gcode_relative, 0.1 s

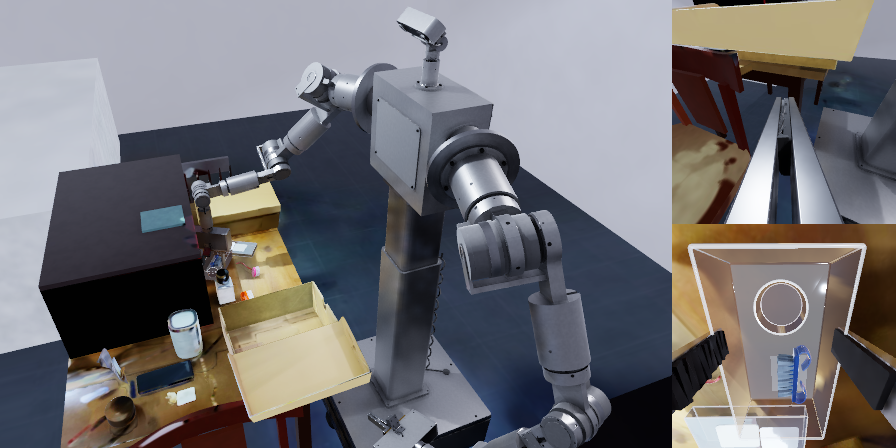R 572 -558 46, 0 0 -100, 86 -51 0, 77. L 283 339 68, 36 -90 -24, -93 -37 0, 0. Base. Camera 701 1114 1333, -30 -77 -56, -93 37 0

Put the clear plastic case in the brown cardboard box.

T1 G91 G1 X0.0 Y0.0 Z0.0 A0.0 B0.0 C0.0 S72.9
